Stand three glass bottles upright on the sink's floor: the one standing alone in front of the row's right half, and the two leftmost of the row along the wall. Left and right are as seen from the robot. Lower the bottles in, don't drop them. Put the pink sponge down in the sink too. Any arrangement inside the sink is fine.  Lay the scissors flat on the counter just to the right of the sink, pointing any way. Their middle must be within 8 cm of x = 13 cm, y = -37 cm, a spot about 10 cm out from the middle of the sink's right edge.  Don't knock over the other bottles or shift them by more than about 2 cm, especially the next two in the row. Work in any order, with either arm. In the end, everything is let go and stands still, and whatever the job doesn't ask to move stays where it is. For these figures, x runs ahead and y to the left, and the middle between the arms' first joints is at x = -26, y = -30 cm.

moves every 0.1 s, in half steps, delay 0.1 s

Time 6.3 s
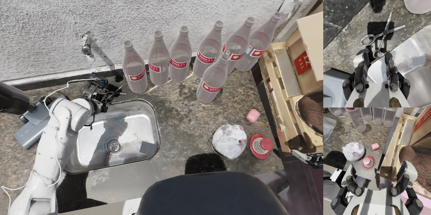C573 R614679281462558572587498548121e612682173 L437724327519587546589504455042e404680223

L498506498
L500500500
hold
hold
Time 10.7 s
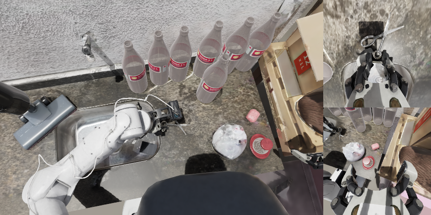C573 R614679281462558572587498548121e612682173 L502723303547587516526504404032e414677239

L498496498e489486507
L486472493e476474506
L472448492
L476414496502500500511
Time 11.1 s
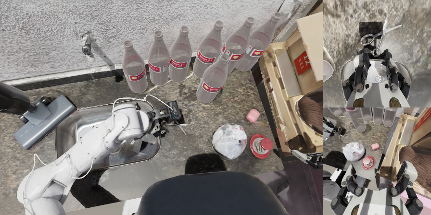C573 R614679281462558572587498548121e612682173 L500719301547587516526503403041e411673241

L486390499502500500511
L496376504504500500518e479432537
L498376506504500500513e481420541
L495426508504500502507
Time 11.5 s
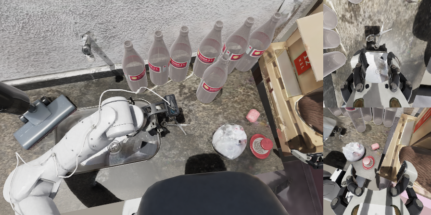C573 R614679281462558572587498548121e612682173 L498699300547587515526502404059e407665244

L500474506
hold
hold
L481480511502492496500
L462458523505484492500
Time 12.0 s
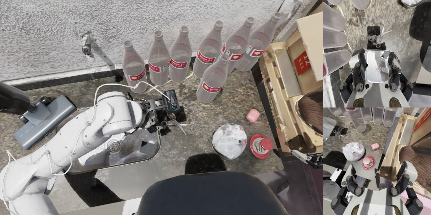C573 R614679281462558572587498548121e612682173 L497692301547587517527504404062e405659246

L441434540507476488500e452452475
L435422546507472486500e448444472
L424418553509468489500
L428418549509468487500
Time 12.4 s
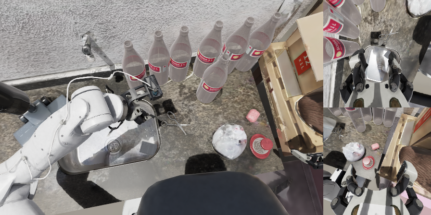C573 R614679281462558572587498548121e612682173 L486679308550582528544504410062e398652241

L426418549509468487500
L426418549509470487500e468460470
L428416551509470485500e474458474
L428416553509468487500
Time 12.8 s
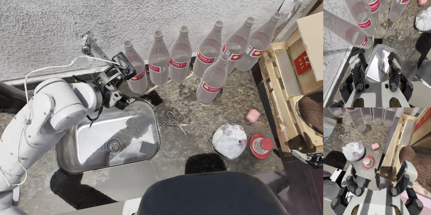C573 R614679281462558572587498548121e612682173 L472663318550575543563503422062e392646236

L452414561509468487500
L473410568509470487500
L511416573507476488500
L539420577507482490500
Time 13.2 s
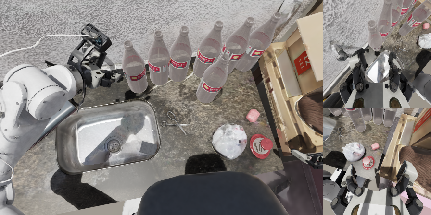C573 R614679281462558572587498548121e612682173 L463647331545568558579500438062e392640238

L535454545504492494500e531472542
L511484513e505482510
L496500502
hold
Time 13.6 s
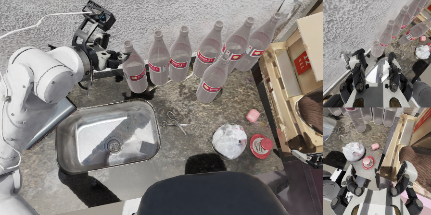C573 R614679281462558572587498548121e612682173 L468639338544565562582499443062e398637246

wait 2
L512520523e513508515
L538560561e540524537
L550580564e547530541
L530554530e528518524
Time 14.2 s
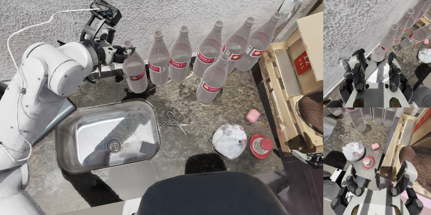C573 R614679281462558572587498548121e612682173 L472645346544564563582500443062e401639249

L508516507
hold
hold
hold
L500500500500500500460
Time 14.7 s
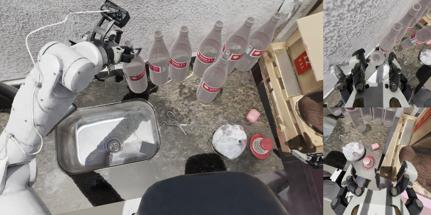C573 R614679281462558572587498548121e612682173 L474649348544565562582499443062e404641251

L500498500500500500460
L500500500500500500460
L500500500500500500469
L500500500498500500475
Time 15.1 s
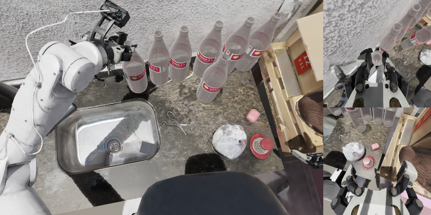C573 R614679281462558572587498548121e612682173 L474649348544565562582499443025e404641251

L500500500498500500475
L481472483500500502475
L460442465
L443422458
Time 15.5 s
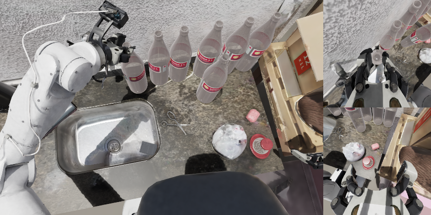C573 R614679281462558572587498548121e612682173 L472648345543567560582498443025e402640250

L437412456508500497490
L462442473506500496490
L488468495e487480487
L502482502e496484496
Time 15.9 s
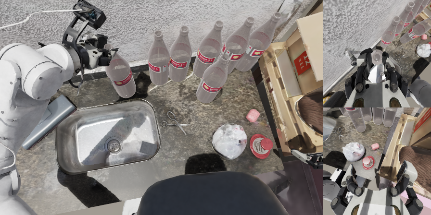C573 R614679281462558572587498548121e612682173 L463639338544567560582498443025e396637244

L498480504
L498480504
L500480504
L500484502
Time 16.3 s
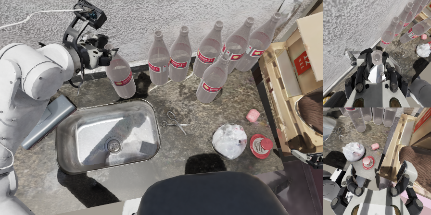C573 R614679281462558572587498548121e612682173 L463638338544566561582498443025e396635244

L500490502
L500496502
hold
hold
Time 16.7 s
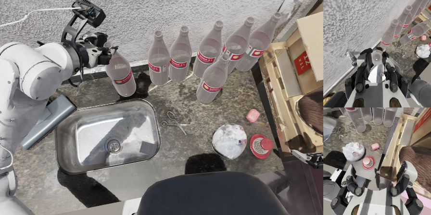C573 R614679281462558572587498548121e612682173 L463636339544565562582499443025e396635243

hold
L496500498e498502498
L485506491498502496490e491512489
L465516482495504492490e484524477
L446526472491504487490e476534464
L430528465491504487490e471540452
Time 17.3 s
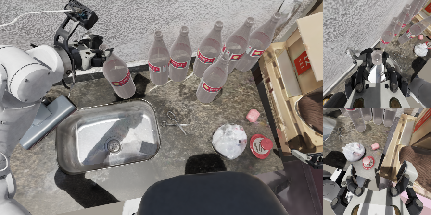C573 R614679281462558572587498548121e612682173 L458637336548564560581494441025e394638240

L417528456493504485490e468540440
L407526448495504488490e467538428
L400522437497504490490e467532420
L401518431498504494490e470522416
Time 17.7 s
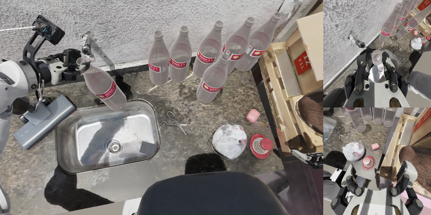C573 R614679281462558572587498548121e612682173 L442641327556561556577485438025e387645228

L405512427500504498490e472508414
L413504426502506504490e476496418
L425496427503506508490e481486425
L439492432505508512490e485478431
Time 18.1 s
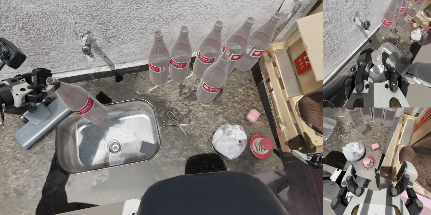C573 R614679281462558572587498548121e612682173 L423641312559560554574486435025e382646212

L456490441503510514490e488472443
L469490450503510514490e491470455
L481490461503510512490e494474466
L490492469501508510490e498478476
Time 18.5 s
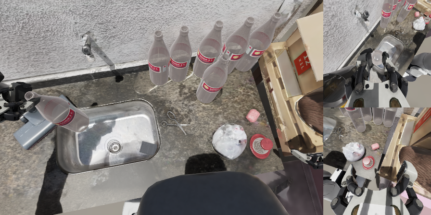C573 R614679281462558572587498548121e612682173 L414637300556563553570498429025e380640201

L495500482500504506490e499486486
L501504492e498494494
L502506496
L502504498
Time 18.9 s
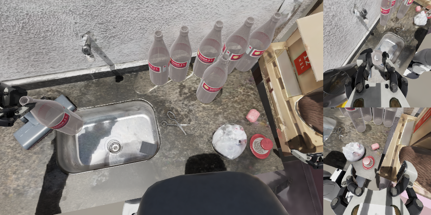C573 R614679281462558572587498548121e612682173 L413636298555565553569500428025e379638198

L502504498
L502504498
L500504500
hold
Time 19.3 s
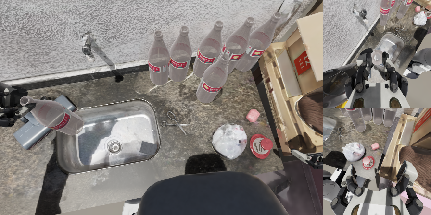C573 R614679281462558572587498548121e612682173 L414636298555565552569500427025e379638198

hold
hold
hold
L502512502e500506502
L501548510500504500490e504534506
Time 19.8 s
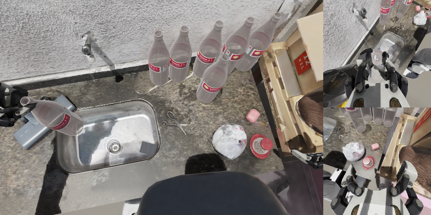C573 R614679281462558572587498548121e612682173 L413637298555565552569499427025e380640198

L503596516500506500490e511574511
L505636516500506498490e524604508
L510654507e536620494
L508656495e547620481
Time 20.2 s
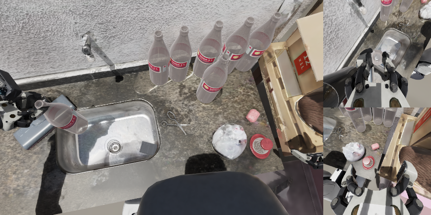C573 R614679281462558572587498548121e612682173 L413657301556565551567501425025e383653199

L505644482496496498490e554604470
L504616478496494498490e551580465
L505572480e534550474
L505526490e515520487
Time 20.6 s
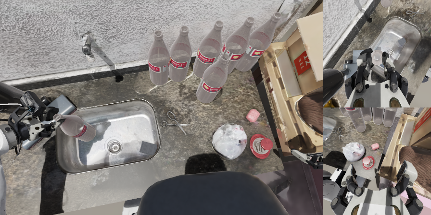C573 R614679281462558572587498548121e612682173 L413684299555566551568499427025e392672194

L502502498
hold
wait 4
L502502498
L502504498
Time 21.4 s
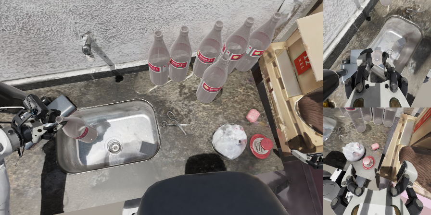C573 R614679281462558572587498548121e612682173 L413686298556565551568499427025e393674193

L500504500500500500539e485476485
L500504500500500500539e477464480
L494512494496500504532
L495516490494498502512
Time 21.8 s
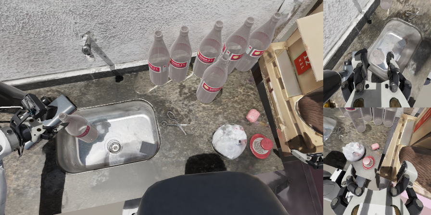C573 R614679281462558572587498548121e612682173 L414684299556563553568501427056e391670191

L485498481e482462477
L476484472e476448470
L463476453494500504500
L460468441494500504500
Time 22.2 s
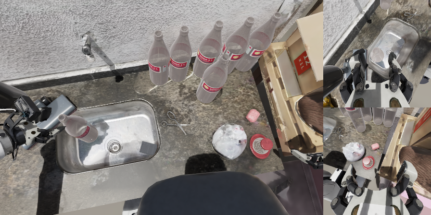C573 R614679281462558572587498548121e612682173 L411680295557563553568500427062e388664186

L458466435496498504500
L461466431e500466444
L463468429e502462442
L463470427494498504500
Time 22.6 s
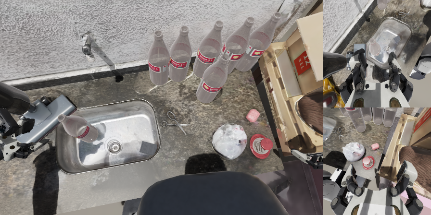C573 R614679281462558572587498548121e612682173 L404669282557563553568500427062e388659178

L475490456494498504500
L487506485
L496514494
L496512496
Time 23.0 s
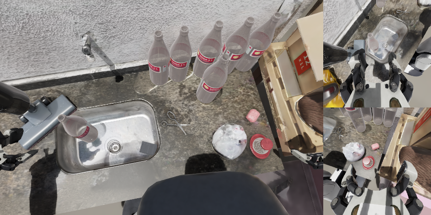C573 R614679281462558572587498548121e612682173 L401665275556564552568500427062e388656172

L496512496
L496512496
L496510498
L496506498
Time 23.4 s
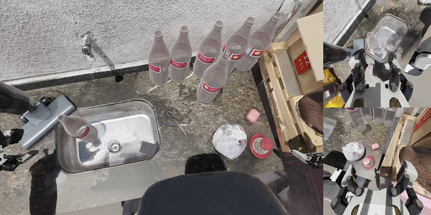C573 R614679281462558572587498548121e612682173 L401666275556565552568499427062e388656172

L498504500
hold
hold
hold
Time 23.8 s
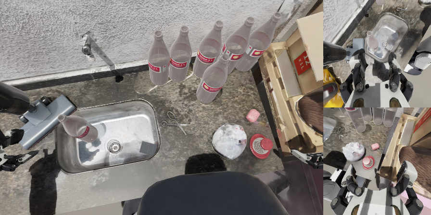C573 R614679281462558572587498548121e612682173 L401667275556565551569499427062e388656172

hold
R500500500500500500460
R500498500500500500460
R500498500500500500469e509478485
R500498500500500500488e509478485
